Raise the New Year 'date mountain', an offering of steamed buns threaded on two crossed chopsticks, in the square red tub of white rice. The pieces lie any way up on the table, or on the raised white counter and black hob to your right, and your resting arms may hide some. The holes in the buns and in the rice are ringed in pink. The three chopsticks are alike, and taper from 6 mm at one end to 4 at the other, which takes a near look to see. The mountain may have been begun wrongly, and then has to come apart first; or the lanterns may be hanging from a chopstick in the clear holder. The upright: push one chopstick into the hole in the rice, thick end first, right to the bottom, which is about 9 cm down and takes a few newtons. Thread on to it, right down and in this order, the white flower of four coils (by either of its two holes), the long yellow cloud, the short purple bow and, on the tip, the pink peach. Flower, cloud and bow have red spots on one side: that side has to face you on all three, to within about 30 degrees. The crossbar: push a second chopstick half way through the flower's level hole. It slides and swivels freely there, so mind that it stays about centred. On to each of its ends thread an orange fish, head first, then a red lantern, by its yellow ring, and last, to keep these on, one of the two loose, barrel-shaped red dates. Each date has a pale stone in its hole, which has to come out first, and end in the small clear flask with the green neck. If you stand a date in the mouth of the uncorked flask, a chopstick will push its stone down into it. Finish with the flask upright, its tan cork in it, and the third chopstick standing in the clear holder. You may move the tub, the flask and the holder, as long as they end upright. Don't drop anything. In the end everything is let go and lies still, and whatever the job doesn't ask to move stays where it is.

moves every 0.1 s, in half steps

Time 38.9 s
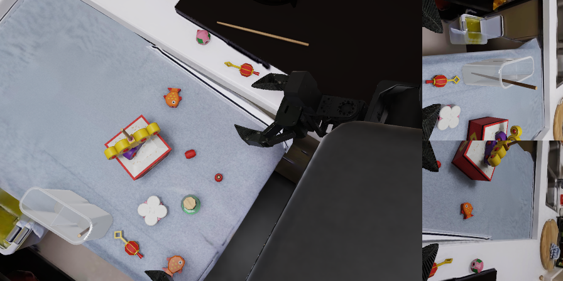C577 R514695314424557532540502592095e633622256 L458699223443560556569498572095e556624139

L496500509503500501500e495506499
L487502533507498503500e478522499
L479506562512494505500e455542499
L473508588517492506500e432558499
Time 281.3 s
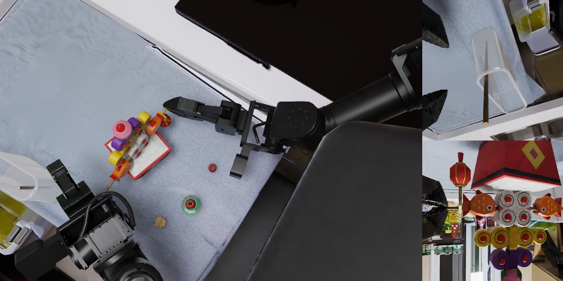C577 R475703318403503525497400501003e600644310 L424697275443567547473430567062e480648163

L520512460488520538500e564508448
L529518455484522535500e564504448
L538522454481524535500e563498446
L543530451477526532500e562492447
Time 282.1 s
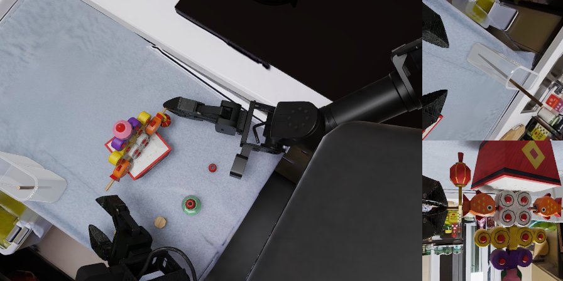C577 R475703318403503525497400501003e600644310 L440706258434552554534456583062e503646143

L559552439468528517500e547476458
L560554436469526514500e545474462
L555552437470524513500e541474467
L554554438471522510500e535476470
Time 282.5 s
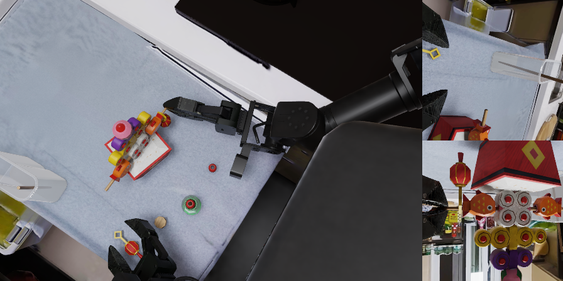C577 R475703318403503525497400501003e600644310 L451716246438556555554480582062e512641136

L547548442474518506500e529478474
L542542445475516505500e524478478
L534532452480516505500e521480481
L528528460483512503500e517484485
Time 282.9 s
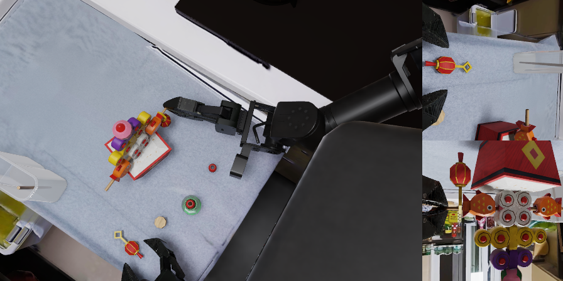C577 R475703318403503525497400501003e600644310 L458724236442563552564496576062e516637132

L519520470488508503500e513488490
L514510485494504501500e508494493
L508504493e503496498
hold
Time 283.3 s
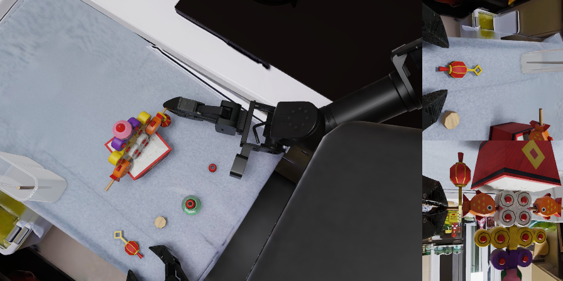C577 R475703318403503525497400501003e600644310 L460726233443564551566500575062e518636131

hold
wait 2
L496506505500500500489
L490512511500500500489
L481522518500500500492
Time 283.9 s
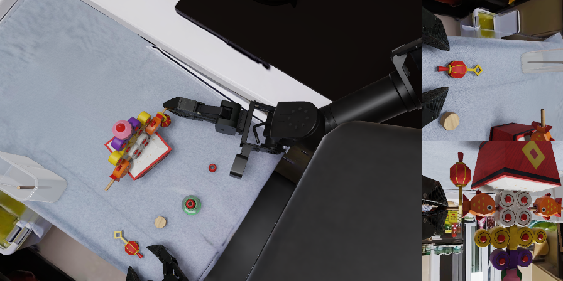C577 R475703318403503525497400501003e600644310 L459728234443564551566500575054e517637132

L473528525
L474526523
L476520519
L487514513
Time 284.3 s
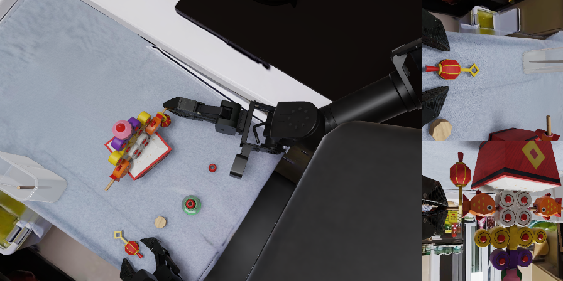C577 R475703318403503525497400501003e600644310 L455732238442564551566500575053e516642137

L492510510
L496506505
L498502504
hold
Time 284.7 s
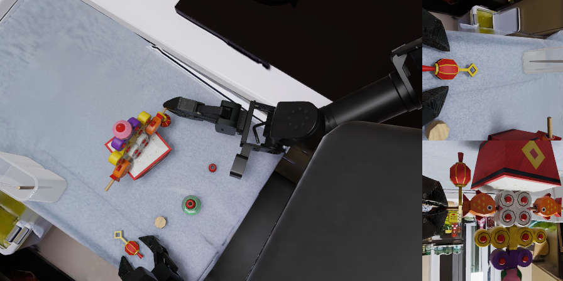C577 R475703318403503525497400501003e600644310 L454733239442564551566500575053e516643138

hold
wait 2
L500502500500502500460
L500500500500502500460
L499500498500500500460
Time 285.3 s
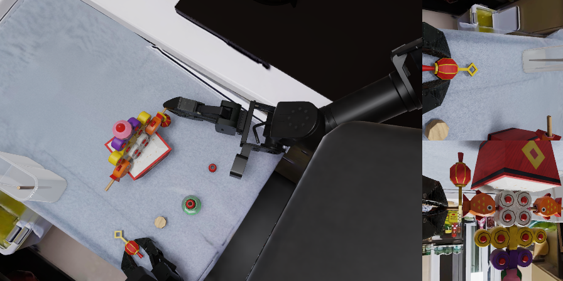C577 R475703318403503525497400501003e600644310 L454733239443564551567500574029e515643138

L499500498500500500472
L499500498500500500472
L499500498500500500471
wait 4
L499486498
L500472500
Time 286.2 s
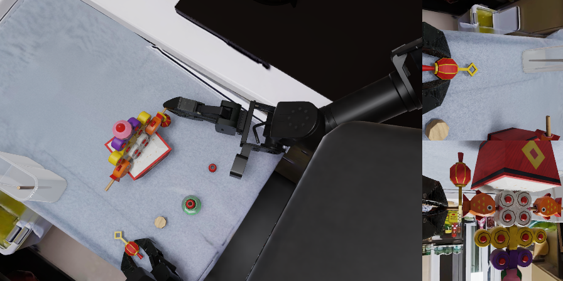C577 R475703318403503525497400501003e600644310 L454731239443564551567500574029e515642137

L499456503
L499450503503500498490
L498456508514498489490
L497466514524498481490
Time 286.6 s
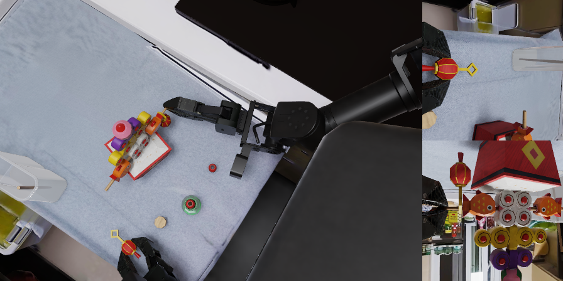C577 R475703318403503525497400501003e600644310 L454723240447564556566490574029e514639134

L493470520536496471490
L489470525547494465490
L486474523550494463490
L487476524551494460490
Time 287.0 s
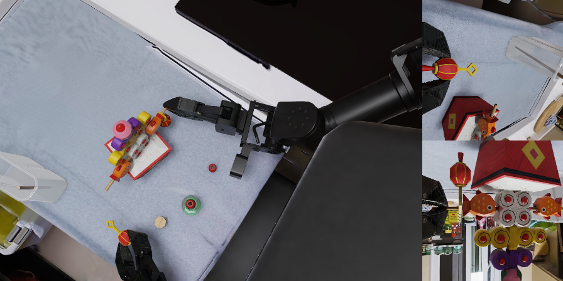C577 R475703318403503525497400501003e600644310 L454716247462553576556448564029e514638132

L485474525553494459490
L483472526553494459490
L485476525551494460490
L484474528551494460490
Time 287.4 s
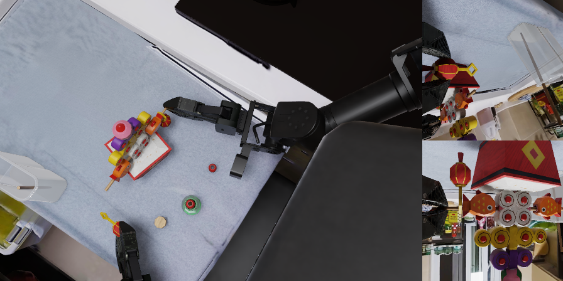C577 R475703318403503525497400501003e600644310 L453710253472529592531412537029e513641137

L484474528550494459490
L484474528551494460490
L488480526540496469490
L494488525530498475490
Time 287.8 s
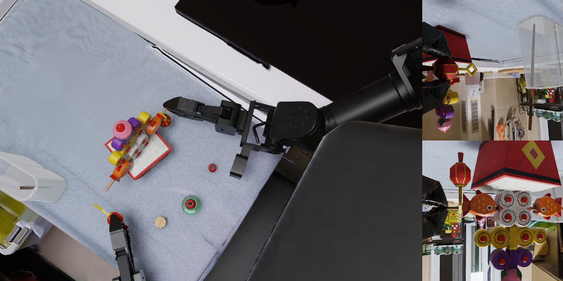C577 R475703318403503525497400501003e600644310 L451705258473505596505400506029e510647144

L501490525520498486490
L508496525511500491490
L513498522506500494490
L511500519
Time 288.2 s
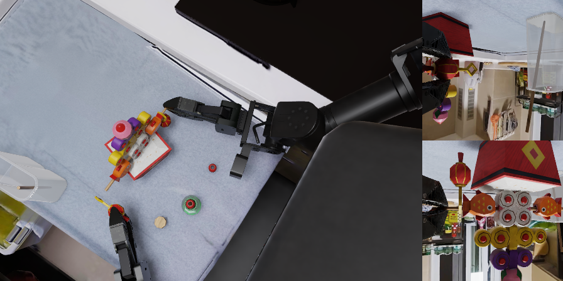C577 R475703318403503525497400501003e600644310 L452704262472499596499400499029e510649148

L509500511
L504498507
hold
hold
L503498505
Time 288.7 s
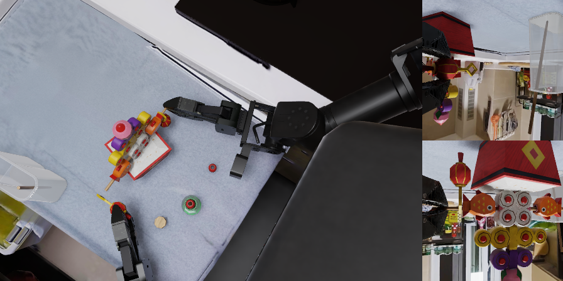C577 R475703318403503525497400501003e600644310 L452704263472499596499400499029e510650149

L504498507
L507498508
L508498509
L508498509
